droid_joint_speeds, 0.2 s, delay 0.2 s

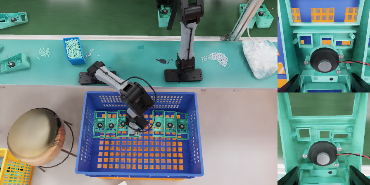R joints 13 108 90 -69 0 13, 356 -150 119, 5 1 -100, 0 -100 -1, 58. L joints -133 161 54 16 -3 47, -163 43 -282, 6 -2 -100, 1 100 -2, 58. Camera -547 -3 1057, 40 1 -92, -2 -100 -2

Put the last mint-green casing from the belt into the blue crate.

[-0.01, 0.01, 0.00, 0.00, 0.00, 0.00, 0.29, 0.02, 0.01, 0.01, -0.02, 0.02, 0.03, 0.29]
